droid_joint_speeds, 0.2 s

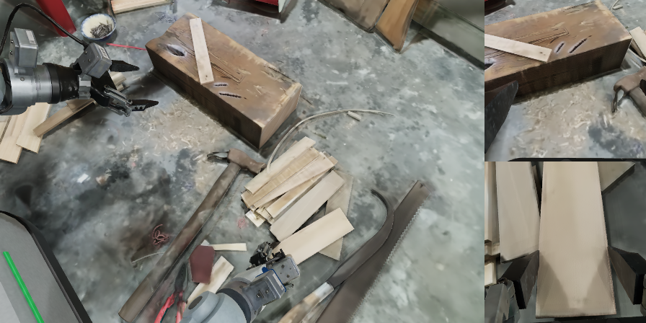R joints -71 72 14 77 38 -18 14, 448 -240 25, 66 2 -75, -15 -98 -16, 64. L joints 92 -71 -25 -116 -17 28 -4, 425 197 247, 81 -15 -56, -17 -99 2, 101. Camera 310 -242 793, 26 30 -92, 77 -64 0

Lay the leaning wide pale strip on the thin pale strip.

[-0.01, -0.01, 0.00, 0.01, 0.00, 0.01, -0.01, 0.77, 0.00, 0.00, 0.00, 0.00, 0.00, 0.00, 0.00, 0.00]
